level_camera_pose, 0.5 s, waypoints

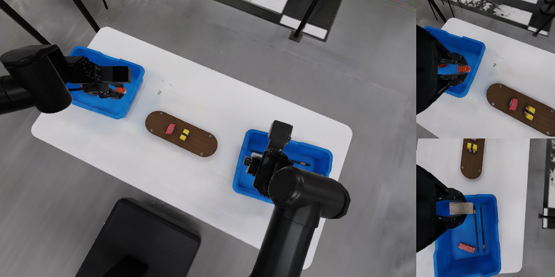R 154 703 86, 6 97 22, 94 1 -33, 35. L -331 697 352, 8 97 24, -1 24 -97, 22. Camera 820, -1 97 24, 100 1 0
R539676272506597522594501467035 L417674338508597524499524403022

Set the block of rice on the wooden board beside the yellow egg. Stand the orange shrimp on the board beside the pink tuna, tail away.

R511675285509596525593501462022 L436677326503598522553517417008
